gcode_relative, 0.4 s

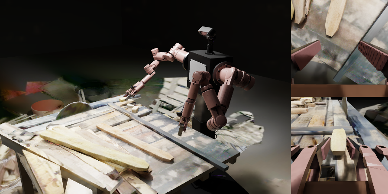R 457 -431 55, 83 22 -50, 26 -97 0, 37. L 385 440 141, 24 0 -97, -66 -73 -17, 81. Camera 1027 1613 838, -32 -88 -34, -94 34 0

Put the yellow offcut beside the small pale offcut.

T1 G91 G1 X-0.2 Y0.3 Z-7.9 A0.0 B0.0 C0.0 S0.0
